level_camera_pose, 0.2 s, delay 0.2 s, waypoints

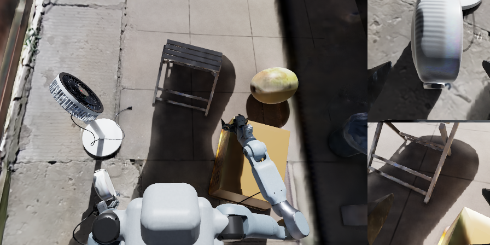R 328 1361 541, -23 57 79, 96 -1 29, 101. L -350 1536 117, -29 66 69, 91 -3 42, 100. Camera 1749, 5 94 35, 100 -5 0
R582840385477557579596499529101 L412884279471566569591497542100

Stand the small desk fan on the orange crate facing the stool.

L409895289472566570591496541101
